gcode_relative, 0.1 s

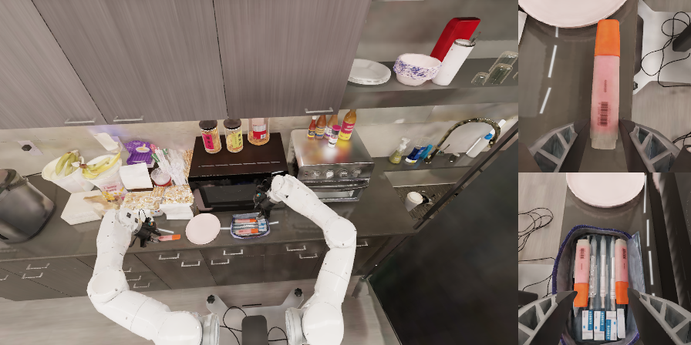R 512 -31 142, -2 53 -85, 100 3 0, 46. L 452 470 63, 10 -33 -94, -99 -8 -8, 25. Camera -96 -18 1129, 67 -4 -74, -6 -100 -1

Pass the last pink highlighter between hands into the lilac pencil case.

T1 G91 G1 X0.0 Y0.0 Z0.0 A0.0 B0.0 C0.0 S45.6
T2 G91 G1 X3.5 Y-26.5 Z1.5 A0.0 B0.0 C0.0 S0.0
